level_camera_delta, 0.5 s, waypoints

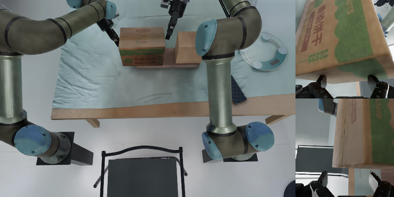R 94 799 671, -31 39 -87, -3 91 42, 78. L -156 866 667, 55 45 -71, -2 -84 -55, 78. Camera 993, -1 92 39, 100 1 0

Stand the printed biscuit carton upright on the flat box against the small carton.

R510470500501500500499 L500500500500500500501
